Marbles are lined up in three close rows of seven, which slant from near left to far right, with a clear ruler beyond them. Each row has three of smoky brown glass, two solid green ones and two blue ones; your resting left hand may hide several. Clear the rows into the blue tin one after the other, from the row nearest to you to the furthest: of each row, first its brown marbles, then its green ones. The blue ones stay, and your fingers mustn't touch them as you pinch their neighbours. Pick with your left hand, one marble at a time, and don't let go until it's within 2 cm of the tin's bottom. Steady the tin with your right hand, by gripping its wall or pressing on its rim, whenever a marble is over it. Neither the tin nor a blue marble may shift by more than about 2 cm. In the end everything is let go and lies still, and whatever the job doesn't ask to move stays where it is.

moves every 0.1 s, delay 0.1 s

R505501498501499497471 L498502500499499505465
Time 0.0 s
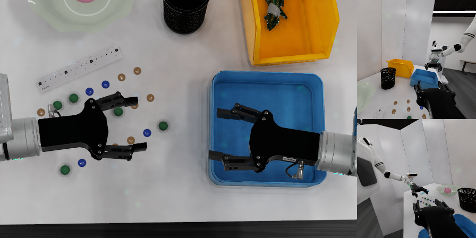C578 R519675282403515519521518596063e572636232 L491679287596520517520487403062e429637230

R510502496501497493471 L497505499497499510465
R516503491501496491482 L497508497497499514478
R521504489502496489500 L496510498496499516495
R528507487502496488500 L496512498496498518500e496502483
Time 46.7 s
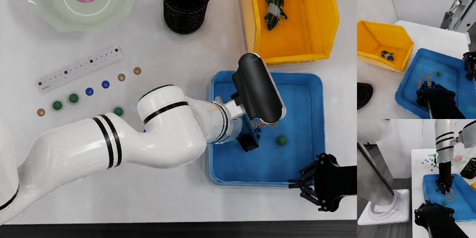C578 R553702266433574502502499600003e587634218 L540710293545587517536500407020e456617260

L496475501498499504500
L483462504498500506500e488470523
L468455504497499507500e477464525
L450464509498499509500
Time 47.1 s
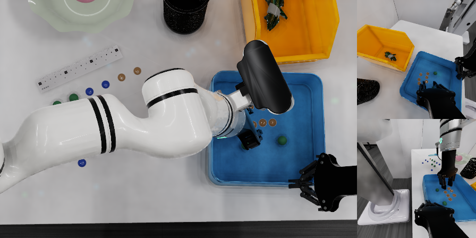C578 R553702266433574502502499600003e587634218 L534696292538591513537498407027e451609266

L439475510498498509500
L433489508497497509500
L432497508496497509500
L433508507496497509500
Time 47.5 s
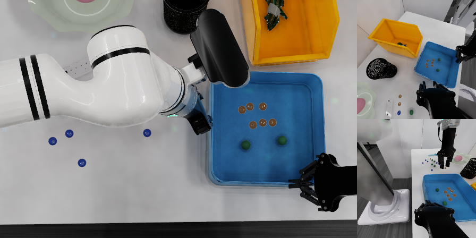C578 R553702266433574502502499600003e587634218 L512690295528595511539500408027e439601270

L435515506496497509500e471506492
L441524503496498508500e479512490
L448530502496498507500
L466530501497498507500
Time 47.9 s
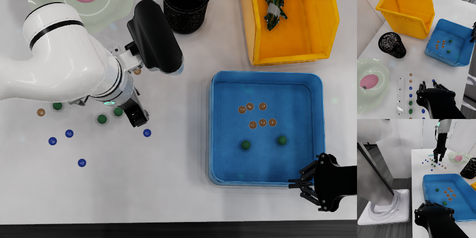C578 R553702266433574502502499600003e587634218 L487697298516599507541500409027e429602268

L484526500497498505500
L498514498
L501504498
hold
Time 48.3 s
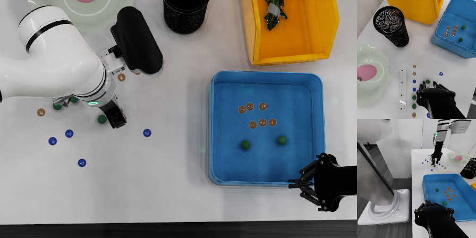C578 R553702266433574502502499600003e587634218 L480705299509599504543500410027e430606267

hold
hold
L501509500
L501518500
L501516498
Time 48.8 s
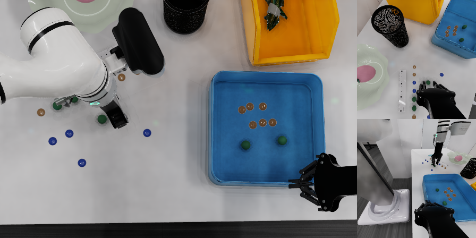C578 R553702266433574502502499600003e587634218 L480708299510599504542500409027e431606267

L500511498
L500505499
L499502499
hold
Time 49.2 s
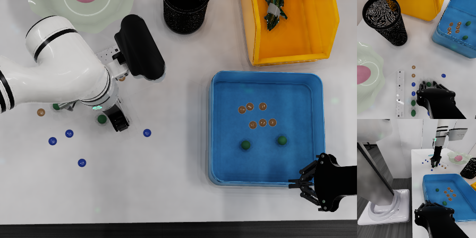C578 R553702266433574502502499600003e587634218 L480711299510599504542499409027e433609266

hold
L500501500500500501481
L500501500500500501481
L500499500500500500489
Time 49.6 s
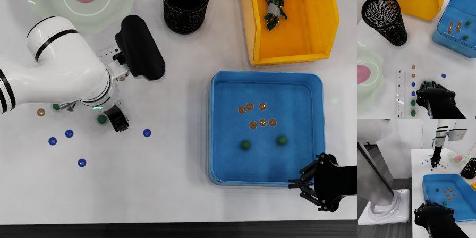C578 R553702266433574502502499600003e587634218 L480712299509599504542500409015e433608266

L499498500500500500494
L503487499501501498494
L508477499502501496494
L524469498503502494490
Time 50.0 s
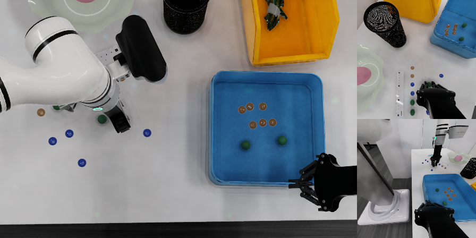C578 R553702266433574502502499600003e587634218 L483707298513599505541499409015e431607266

L539466495503503493490
L553471493503504492490
L557478492504504492490
L563486489504505491490e525511499
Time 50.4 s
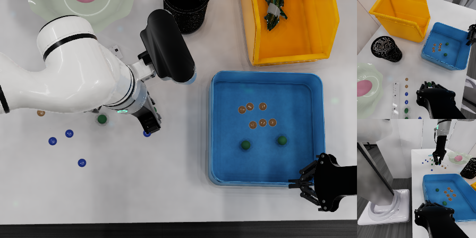C578 R553702266433574502502499600003e587634218 L498696295522597508538499408015e432605268

L565491489504506490490e528515497
L565500487503505490490
L565504487503505490490
L562513487503505491490
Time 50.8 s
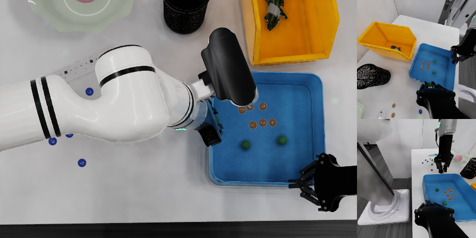C578 R553702266433574502502499600003e587634218 L524694291536593511532499405015e443609266

L559522487503505491490
L543529488503504492490
L530532490502504492490
L515528495501503494490
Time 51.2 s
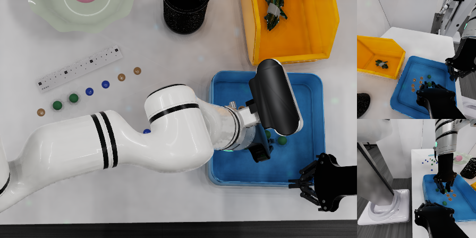C578 R553702266433574502502499600003e587634218 L545703287549586513525500403015e455616261

L507520495501501494490e502507494
L504510496500501496490e499501499
L500503501
L500499502
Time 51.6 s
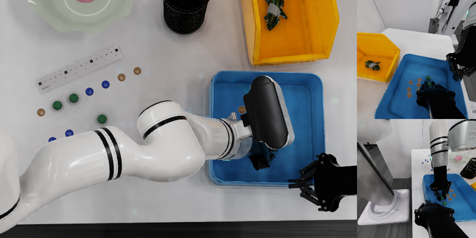C578 R553702266433574502502499600003e587634218 L547710285554583512522500403015e457619257

hold
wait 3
L501499500500500500514
L501498500500500500513
L497487500500499503510
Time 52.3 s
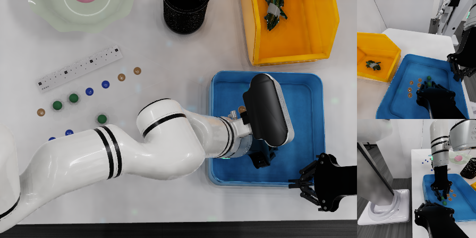C578 R553702266433574502502499600003e587634218 L548710286554583512523499403021e456619258

L492477501499498505500
L475470506500499506500e480473523
L457467508499497507500e468469525
L443472513498497509500
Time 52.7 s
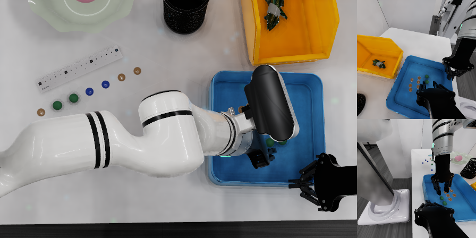C578 R553702266433574502502499600003e587634218 L539698285548587511527498404027e449611265

L438479513498496510500
L435485512498495510500
L434490510497495510500
L433496510496495510500e466493497
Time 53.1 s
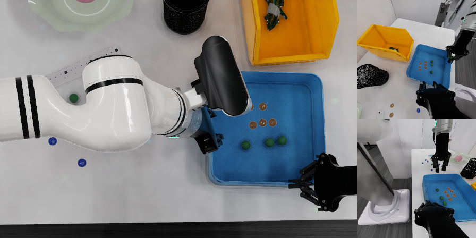C578 R553702266433574502502499600003e587634218 L514691289534593510532498405027e435602269

L435499509497495510500e469497493
L435507506496495510500
L436511507496496509500
L442521507497495508500
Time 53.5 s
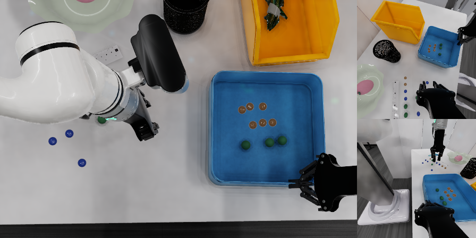C578 R553702266433574502502499600003e587634218 L491692293522597507536499407027e425600268

L448530505497495508500
L469530501497496507500
L486527500498497506500
L499515498e509513498
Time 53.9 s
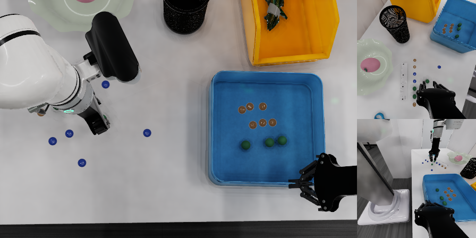C578 R553702266433574502502499600003e587634218 L473705295510599504543500410027e421602266

L501504499e503507497
L501501498
hold
hold
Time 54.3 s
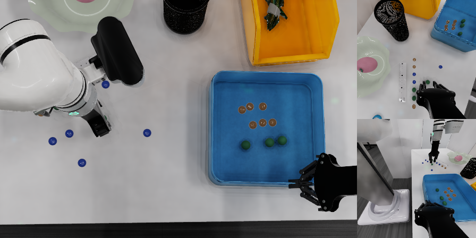C578 R553702266433574502502499600003e587634218 L473705295509599505543500410027e423605265

L500509499
L500518499
L499516498
L500511498
L500506500
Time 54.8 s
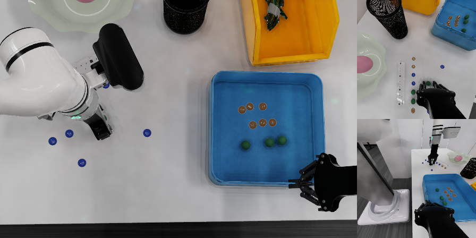C578 R553702266433574502502499600003e587634218 L473711295509599505543500410027e424607264

L500502499
hold
hold
L499501500500500500481
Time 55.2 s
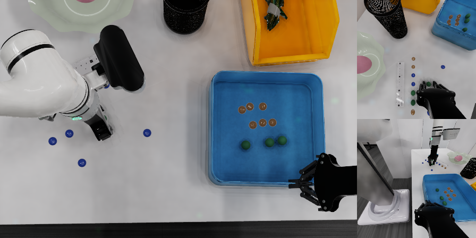C578 R553702266433574502502499600003e587634218 L473711295509599504543500410027e425608264

L499501500500500500481
L499500500500500500490
L500498500500500500494
L504484500500501498494
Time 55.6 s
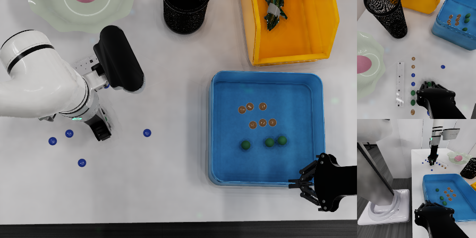C578 R553702266433574502502499600003e587634218 L473711295509599504543500409015e424607264

L508471501501502497494
L528461503502503495490
L545457501502504495490
L562464500503505493490
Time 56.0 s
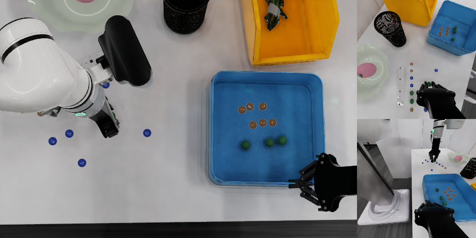C578 R553702266433574502502499600003e587634218 L484697295516599505539499408015e426603267

L567475500503506493490
L572488497503506493490e543509505
L575496497503505493490e548514500
L571512494502506493490
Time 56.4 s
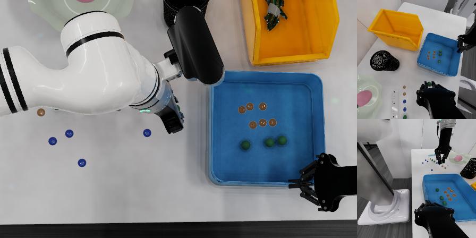C578 R553702266433574502502499600003e587634218 L512691294525596508533500406015e441603269

L570523495502506493490
L551535494501505494490
L537541493501505493490
L517535495501503495490
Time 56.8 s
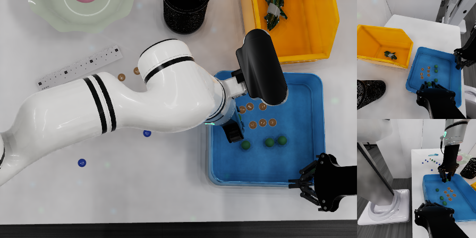C578 R553702266433574502502499600003e587634218 L532701294534593509525500403015e456609265

L508526494500502495490
L504513498500501497490
L501504499
L503499499
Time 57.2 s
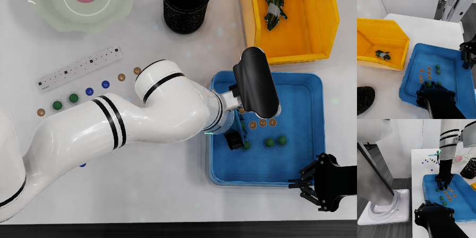C578 R553702266433574502502499600003e587634218 L535711293539592509523500403015e459615260

hold
hold
L501498500500500500514
L501498500500500500513
L498485501500497501510
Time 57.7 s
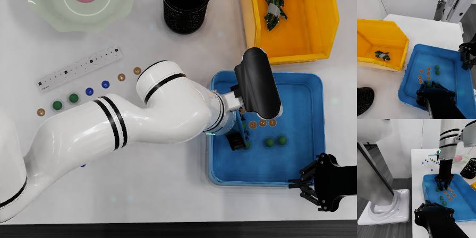C578 R553702266433574502502499600003e587634218 L535710292539592509523500403025e458614261

L496472502499495502500
L479460513499494504500
L464454521499492505500e471467523
L448467531500490505500e465473518
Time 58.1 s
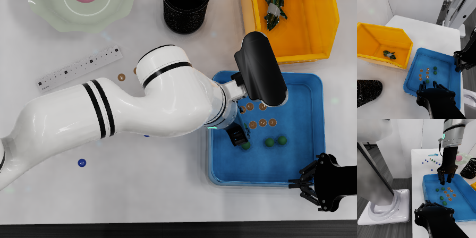C578 R553702266433574502502499600003e587634218 L529695295535593510533498406027e452608266

L438482535499490506500
L433500535498489506500
L437509533498488505500
L440521528497489505500
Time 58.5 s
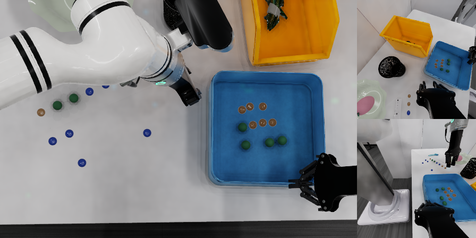C578 R553702266433574502502499600003e587634218 L504693309526596512546499411027e441603270

L446528526498490504500
L465529516498491503500
L482527507498493503500
L497515501499497501500
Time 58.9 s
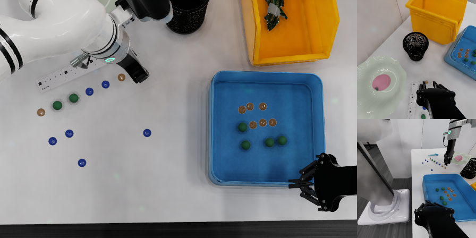C578 R553702266433574502502499600003e587634218 L488703318519597513556500417027e439605269

L502504499
hold
hold
hold
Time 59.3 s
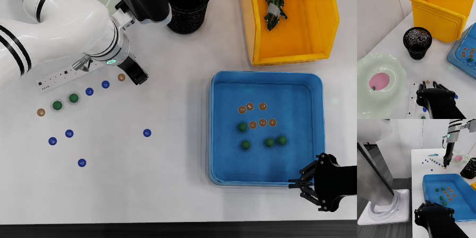C578 R553702266433574502502499600003e587634218 L488705318518597513557500418027e442606268

L501508500
L502517500
L503515498
L504510498
L502504500
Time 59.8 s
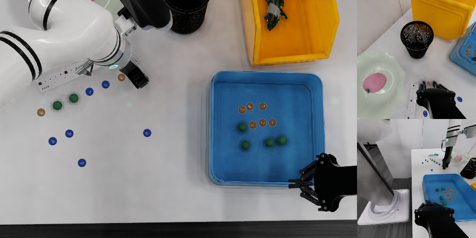C578 R553702266433574502502499600003e587634218 L488711318518597513557500418027e445608267

hold
hold
hold
L500500500500500500481
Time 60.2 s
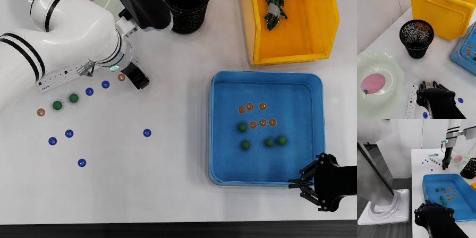C578 R553702266433574502502499600003e587634218 L488711318518597513557500418027e446609267

L500501500499500500481
L500499500499500500490
L501498499
L503485498501502499495
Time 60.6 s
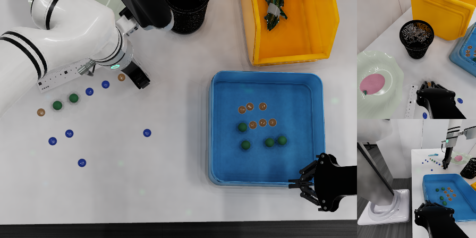C578 R553702266433574502502499600003e587634218 L489711317519597512557499418013e445608267

L505473497502504498495
L518465489502506497490
L532462480503507496490
L547470473503509495490
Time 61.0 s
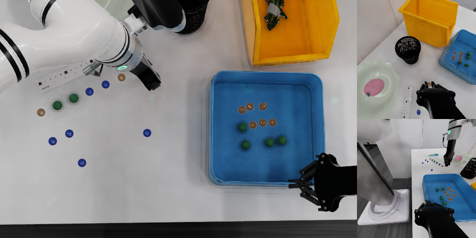C578 R553702266433574502502499600003e587634218 L500697311526596513551498414013e439605269

L550481471503509496490
L557492468503510495490
L561500466503510494490
L558513466503510495490
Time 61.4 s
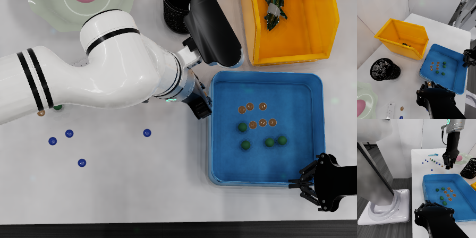C578 R553702266433574502502499600003e587634218 L519692300534593513542498409013e443605269

L558522466503510495490
L543532473502509495490
L531538480502509495490
L513534490502506496490
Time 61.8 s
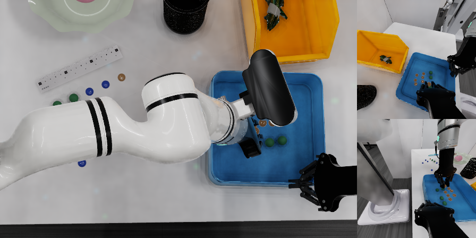C578 R553702266433574502502499600003e587634218 L540704287544589512527500404013e454612263

L506525494501505496490
L501514499
L499505500
hold
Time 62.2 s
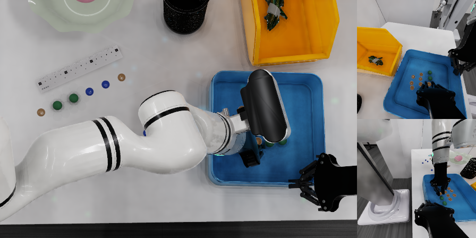C578 R553702266433574502502499600003e587634218 L542710285547587510523499403013e456617260

L499501501
hold
L499501501
hold
hold
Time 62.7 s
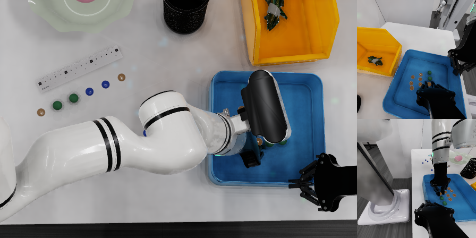C578 R553702266433574502502499600003e587634218 L542710286547587510523499403013e456617260

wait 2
L500500500500500500515
L500499500500500500515
L497486501500498502512
L495474502499497504500
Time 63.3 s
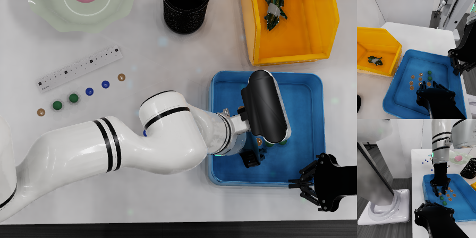C578 R553702266433574502502499600003e587634218 L542708285546588510525498403027e455615261

L479464513499498505500e486470522
L464458520499497506500e475465524
L447469529499495508500
L440482531498495508500
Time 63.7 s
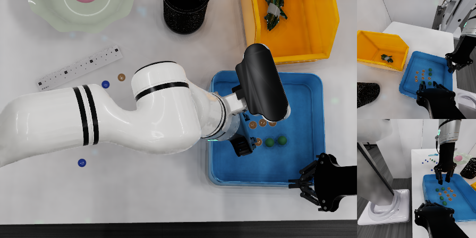C578 R553702266433574502502499600003e587634218 L530693291539592510528498404027e448605268

L436495531498494508500
L437501529498494507500
L437509527497494507500
L438513529497493507500
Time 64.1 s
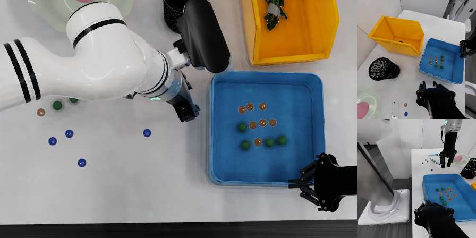C578 R553702266433574502502499600003e587634218 L508693302529595509533499406027e439601270

L442519525497494507500e491508495
L447522523497494506500e498511495
L463524513497495505500
L479522507498496504500
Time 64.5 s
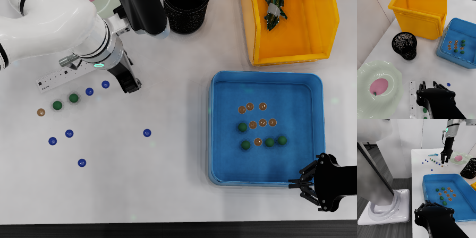C578 R553702266433574502502499600003e587634218 L484701313518598508540500409027e435603269

L494512501
L500503500
hold
hold
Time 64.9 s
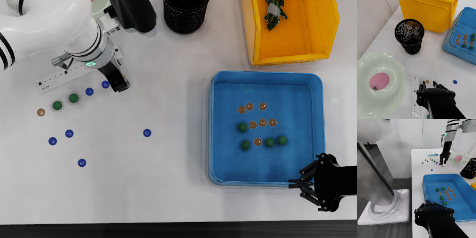C578 R553702266433574502502499600003e587634218 L481705314515599507543500410027e439605268

hold
L501508501
L502517501
L503516499
L503510498
L502504499
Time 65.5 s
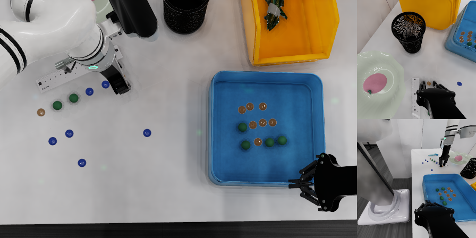C578 R553702266433574502502499600003e587634218 L481711315515599507543500409027e442607268

hold
hold
hold
L500501500500500500481
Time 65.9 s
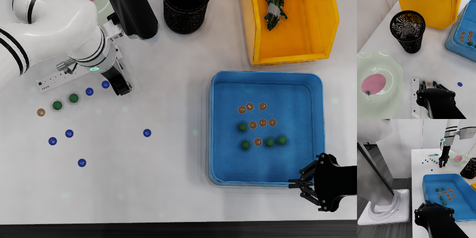C578 R553702266433574502502499600003e587634218 L481711315515599507542500409027e443608267

L500501500500500500481
L500499500500500500489
L500497500500500500495
L504485498500502500495
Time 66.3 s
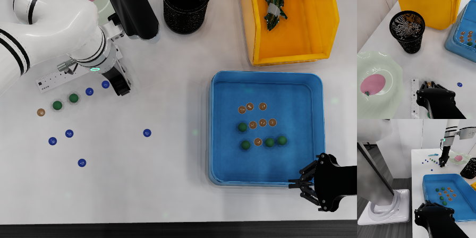C578 R553702266433574502502499600003e587634218 L482711315516598507543500409013e442607268

L507474495500504499500
L522465487501505499490
L533461478501506500490
L547465472501509499490
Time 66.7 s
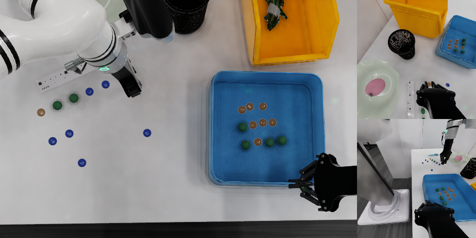C578 R553702266433574502502499600003e587634218 L493697307519598506537498407013e439602270

L550472471501508500490
L555484467501509500490
L559493464501510499490
L556513464500509499490e541513492
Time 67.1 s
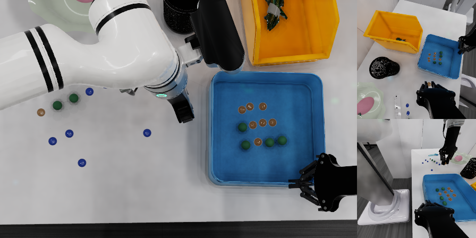C578 R553702266433574502502499600003e587634218 L514689295520598505527499404013e449600270

L553528466500509499490e544520485
L537540474500508499490
L524545482500508498490
L508537492500506499490
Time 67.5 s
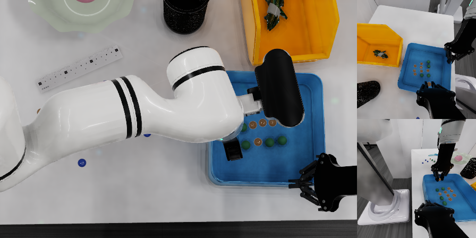C578 R553702266433574502502499600003e587634218 L530701285523597503516500401013e462605265

L503526494500505499490
L501513497
L500505497
hold
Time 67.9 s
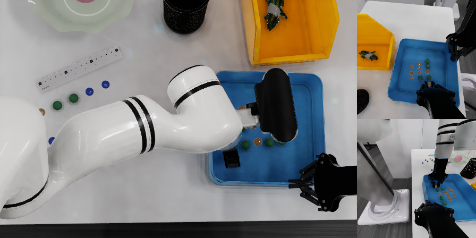C578 R553702266433574502502499600003e587634218 L531710283524597502510500401013e465610261

hold
hold
L499500500500500501515
L499499500500500500515
L499486500500498501512
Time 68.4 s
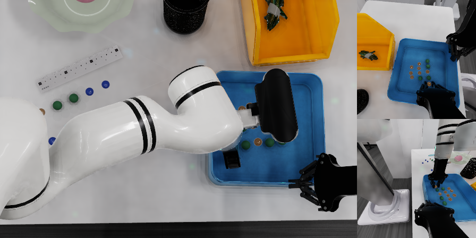C578 R553702266433574502502499600003e587634218 L531710283524597502510500401020e465610262

L496473501500497502500
L484458506500497502500
L472448509500496502500
L454454514501495502500e454469521
